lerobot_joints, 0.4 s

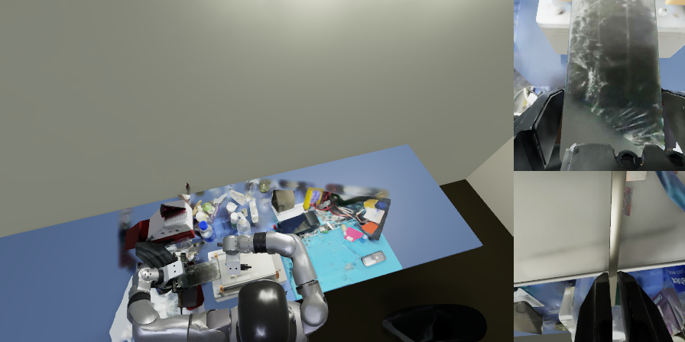R joints -114 -8 92 18 3 -1 70, 265 90 117, 24 -2 -97, 3 100 -1, 6. L joints 25 104 -9 18 -61 -37 -71, 181 267 105, 13 -67 -73, -98 -19 -1, 72. Camera -87 11 1150, 56 -2 -82, -6 -100 -2
{"right_j1.pos": -113.6, "right_j2.pos": -7.9, "right_j3.pos": 92.2, "right_j4.pos": 18.4, "right_j5.pos": 2.8, "right_j6.pos": -0.5, "right_j7.pos": 70.3, "right_grip.pos": 8, "left_j1.pos": 25.0, "left_j2.pos": 104.2, "left_j3.pos": -8.8, "left_j4.pos": 17.7, "left_j5.pos": -61.5, "left_j6.pos": -36.7, "left_j7.pos": -71.4, "left_grip.pos": 89}

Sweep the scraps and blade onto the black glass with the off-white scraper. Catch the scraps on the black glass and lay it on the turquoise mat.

{"right_j1.pos": -113.4, "right_j2.pos": -5.4, "right_j3.pos": 91.7, "right_j4.pos": 21.6, "right_j5.pos": 3.1, "right_j6.pos": -1.1, "right_j7.pos": 70.0, "right_grip.pos": 0, "left_j1.pos": 25.0, "left_j2.pos": 104.2, "left_j3.pos": -8.8, "left_j4.pos": 17.7, "left_j5.pos": -61.5, "left_j6.pos": -36.7, "left_j7.pos": -71.4, "left_grip.pos": 73}
